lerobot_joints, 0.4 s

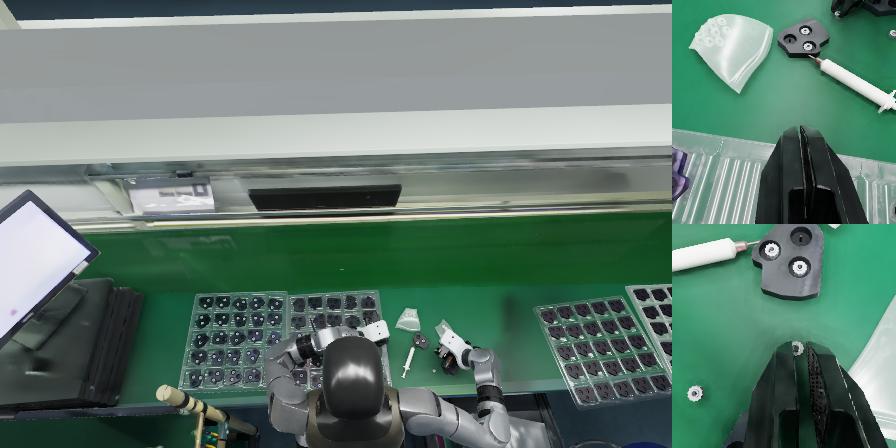R joints 17 -60 -12 2 22 9 60, 190 -276 9, 40 51 -76, 77 -64 -2, 6. L joints -55 23 -55 -17 -48 57 -4, 214 -118 49, 13 -77 -63, -98 -18 1, 0. Camera -128 38 1177, 56 -1 -83, -3 -100 -1
{"right_j1.pos": 17.4, "right_j2.pos": -59.6, "right_j3.pos": -12.5, "right_j4.pos": 2.1, "right_j5.pos": 22.4, "right_j6.pos": 8.7, "right_j7.pos": 60.4, "right_grip.pos": 8, "left_j1.pos": -54.7, "left_j2.pos": 23.0, "left_j3.pos": -55.4, "left_j4.pos": -17.5, "left_j5.pos": -48.5, "left_j6.pos": 57.0, "left_j7.pos": -4.1, "left_grip.pos": 0}

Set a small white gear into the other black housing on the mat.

{"right_j1.pos": 20.7, "right_j2.pos": -62.4, "right_j3.pos": -17.1, "right_j4.pos": -2.5, "right_j5.pos": 25.6, "right_j6.pos": 12.8, "right_j7.pos": 61.1, "right_grip.pos": 1, "left_j1.pos": -54.7, "left_j2.pos": 23.0, "left_j3.pos": -55.4, "left_j4.pos": -17.5, "left_j5.pos": -48.5, "left_j6.pos": 57.0, "left_j7.pos": -4.1, "left_grip.pos": 0}
